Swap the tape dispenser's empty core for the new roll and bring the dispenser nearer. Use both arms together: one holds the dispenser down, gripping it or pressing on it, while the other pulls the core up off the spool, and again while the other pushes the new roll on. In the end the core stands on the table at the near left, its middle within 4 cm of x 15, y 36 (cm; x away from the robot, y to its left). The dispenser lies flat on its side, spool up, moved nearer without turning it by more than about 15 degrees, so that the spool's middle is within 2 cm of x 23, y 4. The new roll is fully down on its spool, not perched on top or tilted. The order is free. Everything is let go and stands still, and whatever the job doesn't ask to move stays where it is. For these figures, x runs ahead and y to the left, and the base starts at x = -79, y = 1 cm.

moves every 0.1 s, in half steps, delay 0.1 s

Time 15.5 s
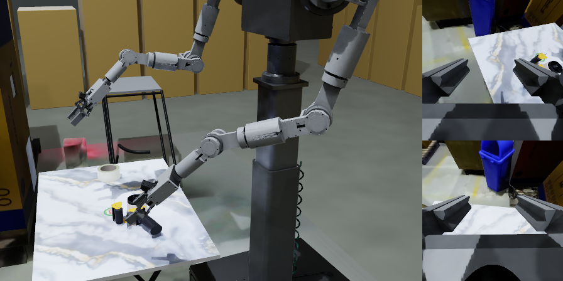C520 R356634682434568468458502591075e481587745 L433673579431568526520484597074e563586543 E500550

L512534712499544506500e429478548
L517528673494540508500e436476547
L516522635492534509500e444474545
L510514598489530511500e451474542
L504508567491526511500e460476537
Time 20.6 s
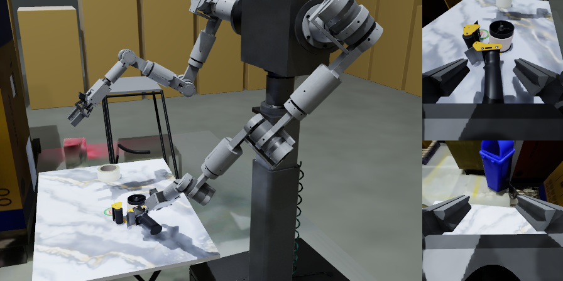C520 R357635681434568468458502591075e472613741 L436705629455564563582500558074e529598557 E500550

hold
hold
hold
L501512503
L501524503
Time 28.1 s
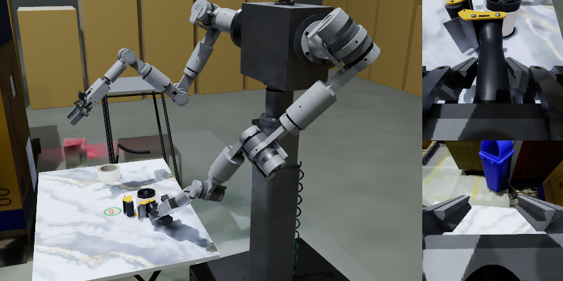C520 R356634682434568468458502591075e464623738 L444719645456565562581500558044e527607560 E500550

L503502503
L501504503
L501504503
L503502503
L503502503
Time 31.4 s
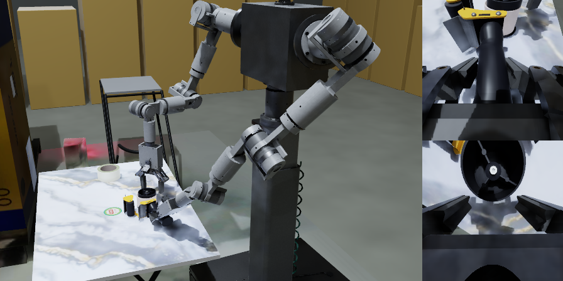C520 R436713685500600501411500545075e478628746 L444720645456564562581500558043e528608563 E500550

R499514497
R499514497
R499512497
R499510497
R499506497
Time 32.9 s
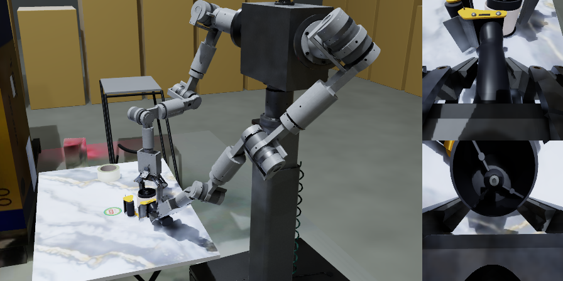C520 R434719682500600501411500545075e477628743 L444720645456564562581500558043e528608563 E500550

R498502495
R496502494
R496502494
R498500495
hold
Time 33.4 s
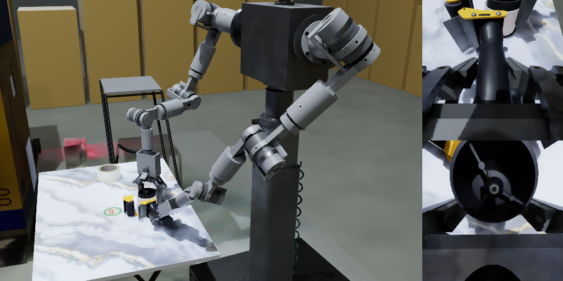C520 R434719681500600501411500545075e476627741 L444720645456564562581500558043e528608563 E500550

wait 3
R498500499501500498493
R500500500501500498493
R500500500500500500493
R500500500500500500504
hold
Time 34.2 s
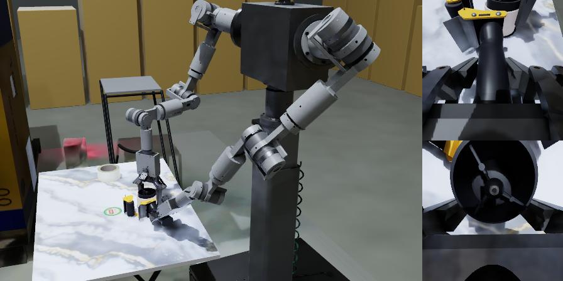C520 R433719681501600502411500545073e476627741 L444720645456564562581499559043e528608563 E500550

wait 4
R501492503
R504484506
R502470505
R501458503
R500448500
R500442500
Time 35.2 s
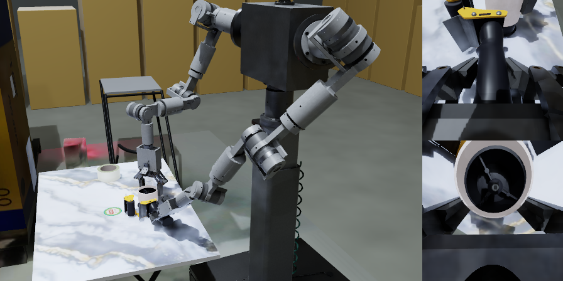C520 R435710681501600501410500544073e475627741 L445720645456564562581500558043e528608563 E500550

R500438500500496500500
R498434499500494500500
R488430471499488502500
R481428444499484502500
R475428431500482500500
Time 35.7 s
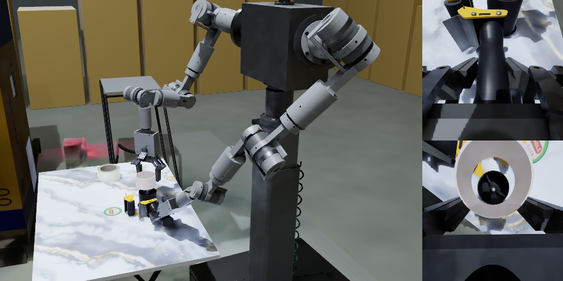C520 R432692676500600501407499537073e468624736 L445720645456564562582500558043e528608563 E500550

R474430428500482500500
R473430425500484500500
R473432425498482499500
R473434430497482501500
R476436433499484502500
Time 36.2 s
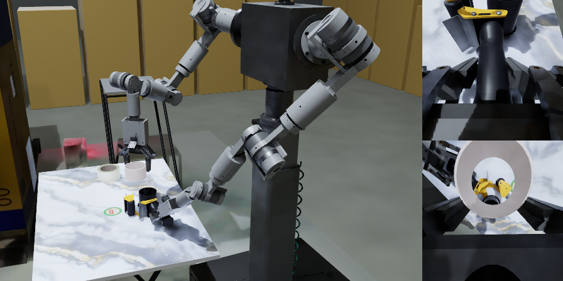C520 R424674656500600501402500521073e456616718 L445720645456564562581500558043e528608563 E500550

R483452449500488500500
R489468465500492500500
R496484485
R497494497
hold
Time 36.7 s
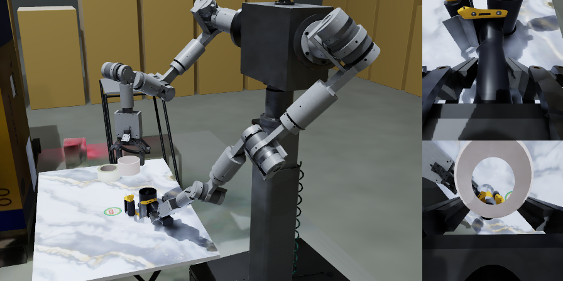C520 R422666648500600501401500514073e451609709 L445720645456564562581500558043e528608563 E500550

hold
L500498500500500500532
L500500500500500500532
L500500500500500500530
L500500500500500500512
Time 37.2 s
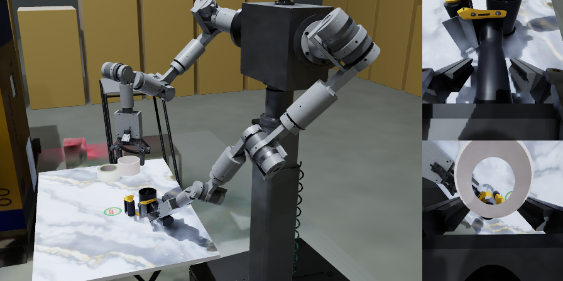C520 R422666648500600501401500514073e451609709 L445720646456564563582500558072e528608562 E500550

hold
hold
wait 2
L502484496
L504468495
L501448487
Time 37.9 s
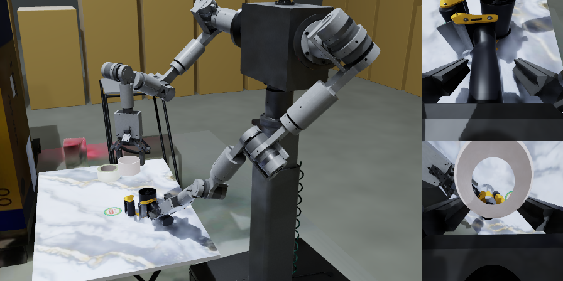C520 R422666648500600501401500514073e451609709 L446716647456564563582500557074e528609556 E500550

L506438485
L506450487
L507466490
L504484495
hold
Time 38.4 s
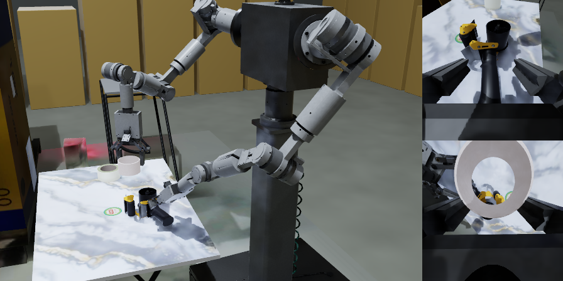C520 R422666648500600501401500514073e451609709 L447704645456564563582499558074e534614541 E500550

hold
hold
L515504506e507504499
L547506522499506497500e522514499
L587504541500512496500e544524499
L613498555503510493500e561532500
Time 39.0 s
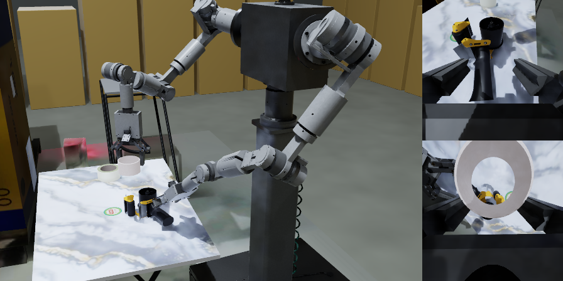C520 R422666648500600501401500514073e451609709 L457705648460565564584498555074e540617541 E500550

L624488555500510496500e576536500
L617472548499506497500e587536500
L601458534e592534503
L578448516501496503500e595528501
L553446499500490504500e589522501
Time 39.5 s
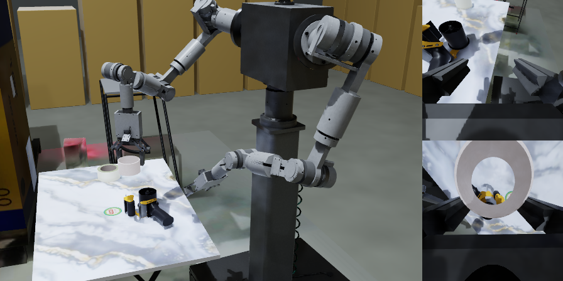C520 R422666648500600501401500514073e451609709 L485696660463565566586497551074e560625541 E500550

L531452487498488504500e576514504
L518462484498490504500e559508504
L510476487499494502500e537504500
L505492493e513502499
hold
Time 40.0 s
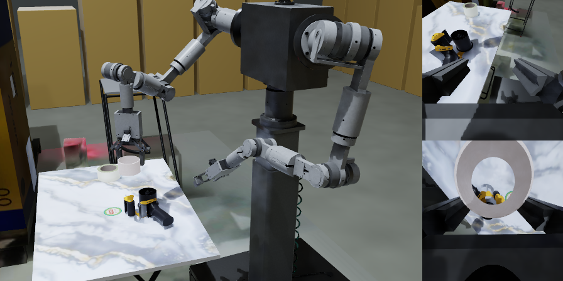C520 R422666648500600501401500514073e451609709 L489687656457565563582499557074e574628541 E500550

hold
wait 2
R506508492e504500495
R522532468501496498500e519504482
R544562443499490497500e536506467
R567586424499486497500e550508458
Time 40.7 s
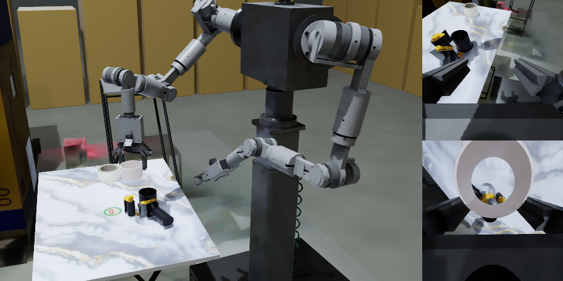C520 R426674641501600500401501511073e456610705 L489687657457565563582499557074e574628541 E500550

R589604414500482496500e563504449
R607614413501476498500e574502444
R618614422500474500500e577500446
R624606433499474502500e578496450
R620594449499476502500e574494458
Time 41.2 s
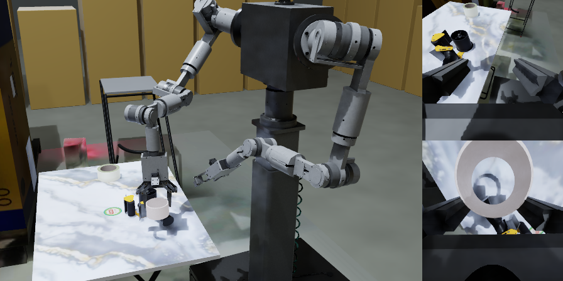C520 R455704621502600501401502490073e473610693 L490687657457565563582499557074e574628541 E500550

R607576463499476502500e565492465
R583556474498482504500e548492475
R549532486499490502500e529494484
R519510495e512496492
R503500497
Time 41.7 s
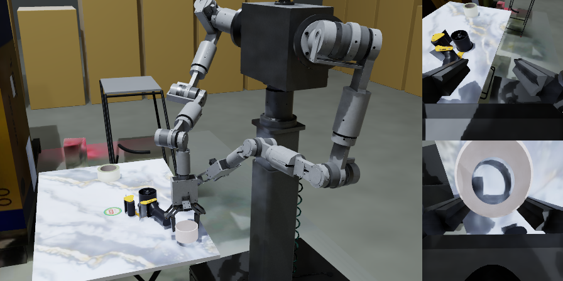C520 R474717615501600501403501476073e485609686 L490687657457565563582499557074e574628541 E500550

hold
hold
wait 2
R500502500
R500506500
R500506500
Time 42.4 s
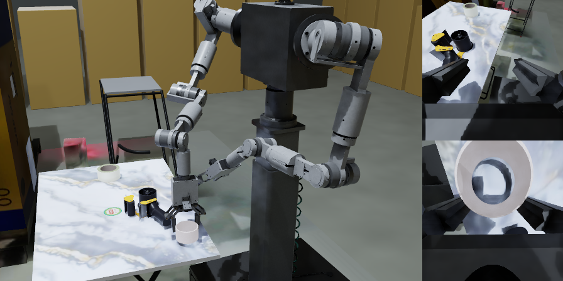C520 R473718615500600501403501476073e485609686 L490687657457565563582499557074e574628541 E500550

R500506500
R500506500
R500506500
R500508500
R500508500
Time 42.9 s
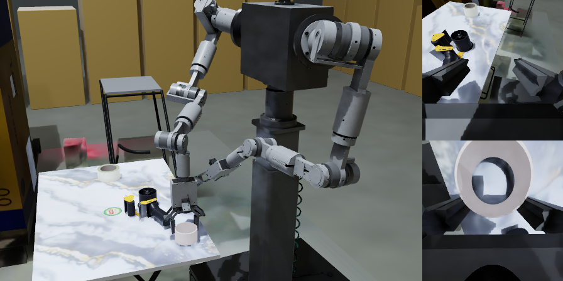C520 R472720616500600501403500476073e484608685 L490687657457565563582499557074e574628541 E500550

R500506500e487498499
R500506500e486498498
R498506499
R500506500
R500500500
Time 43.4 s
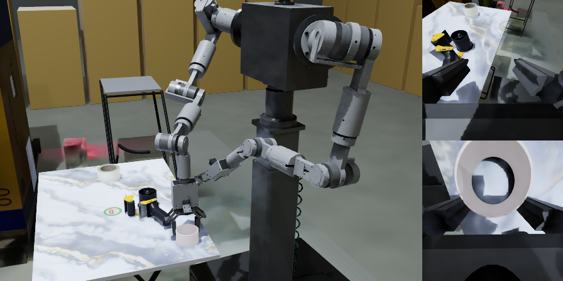C520 R473720614501600501403501476073e483608685 L490687657457565563582499557074e574628541 E500550

R500500500
hold
R500498500
R500496500
R501498503
hold
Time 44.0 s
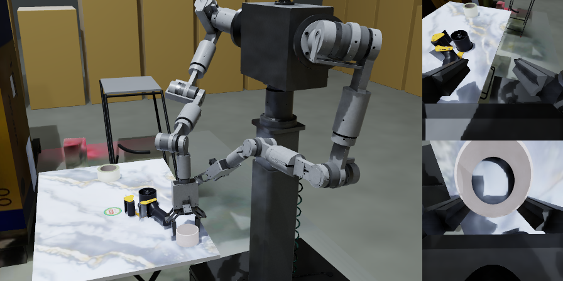C520 R474720615501600500403501476073e483608685 L490687657457565563582499557074e574628541 E500550

hold
hold
hold
R501500498500500500514
hold
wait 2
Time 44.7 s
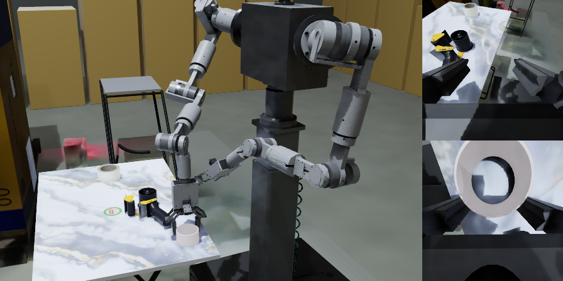C520 R474720615501600501403501476074e483608685 L490687657457565563582499557074e574628541 E500550

hold
R499506506
R497510512
R496504514
R495496517
R496478514
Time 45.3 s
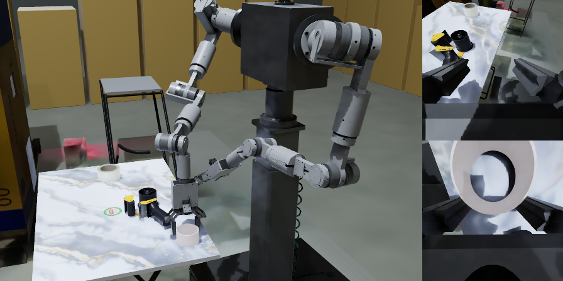C520 R473721617501600500403501476074e483610688 L490687657457565563582499557074e574628541 E500550

R498464510
R494448508
R491438511e469508522
R467436521500506500500e451506527
R444434529500512500500
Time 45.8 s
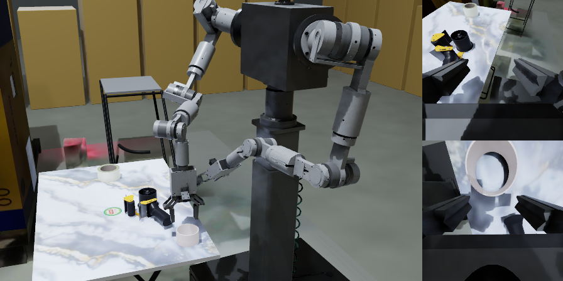C520 R470707621501600501403501477074e478614695 L490687657457565563582499557074e574628541 E500550

R435434535500514500500
R430434537500514500500
R430434537500516500500
R432434536500516500500
R430434536500514500500
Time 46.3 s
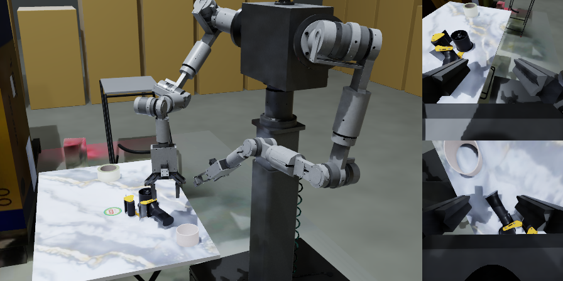C520 R451689631501600501400501492074e465613702 L490687657457565563582499557074e574628541 E500550

R430432537500514500500e441482521
R432434536500514500500e444480520
R434438533500514500500
R453454523500510500500
R469468517499506502500
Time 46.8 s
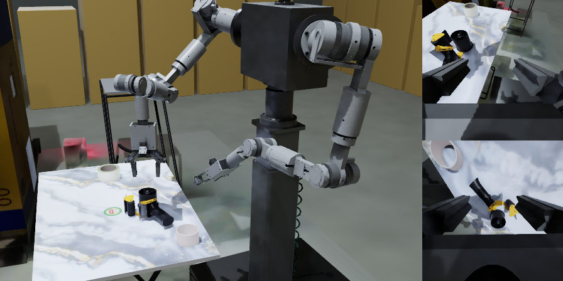C520 R434672639501600501400501505074e454610706 L490687657457565563582499557074e574628541 E500550

R483484508
R496496500
hold
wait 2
R483514514502506496500e495502511
R436548558499520491500e485510546
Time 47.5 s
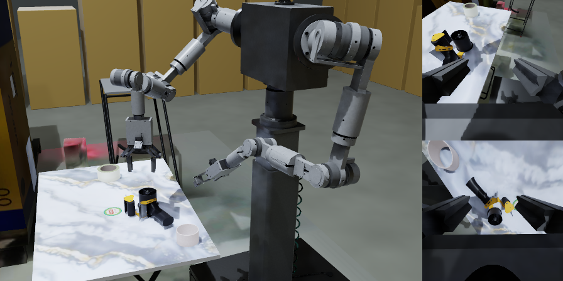C520 R432671641501600501400501507074e450610712 L490687657457565563582499557074e574628541 E500550

R381590621499540487500e477522595
R341620693499556487500e472522632
R322628763501564492500e474516663
R398572672503538497500e486504598
R407558695504538502500e491496601
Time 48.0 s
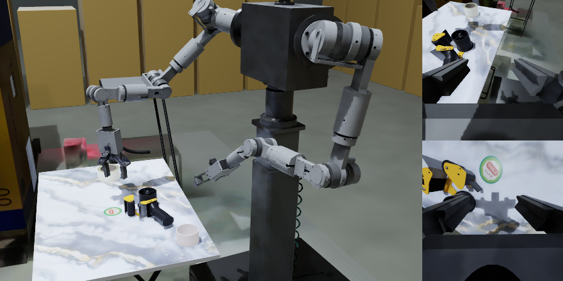C520 R396697689509600499413509549074e445612739 L490688657457565563582499557074e575628541 E500550

R371570795504554506500e491486646
R421540703505536504500e494486595
R442520680506528507500e498482580
R434516719506532511500e497474594
R454504669505524509500e500478572
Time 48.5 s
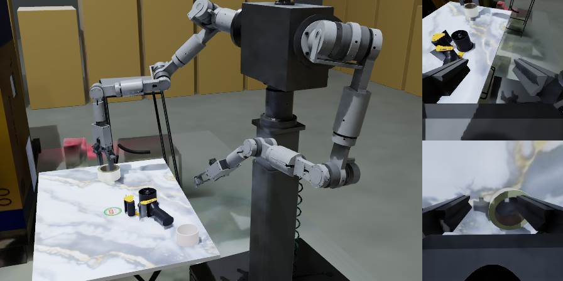C520 R372707748501600500435501576074e444609762 L489687656457565563582499558074e574628541 E500550

R485500565503508503500e498490525
R500500511
hold
hold
hold
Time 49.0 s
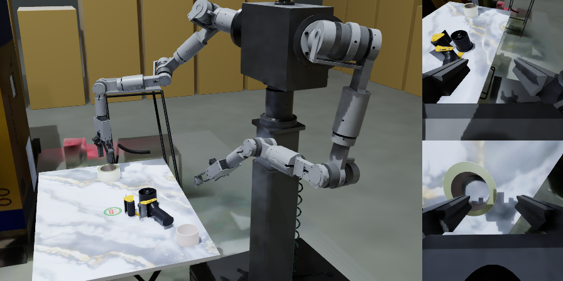C520 R371707757500600501438499578074e444607770 L489687657457565563582499557074e571627541 E500550

hold
L498508506e491498501
L486528518501506498500e459494500
L464550519502512496500e418486498
L428558506502510496500e389474496
L388554483e374462499
L354540455499494502500e376452501
